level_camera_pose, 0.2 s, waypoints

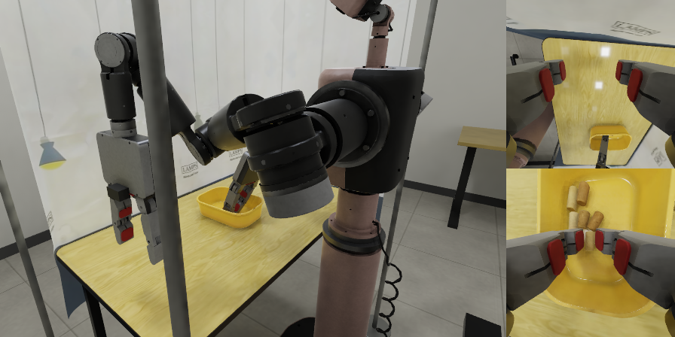R -83 542 1000, -40 91 5, 53 19 83, 27. L -254 400 574, -1 100 2, -80 -2 60, 104. Camera 561, 0 34 94, 100 0 0
R479635500460591505553519583027 L437600394499600502420498560104

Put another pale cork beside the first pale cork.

R479636500460592505552518583014 L436600394499600502420498560106
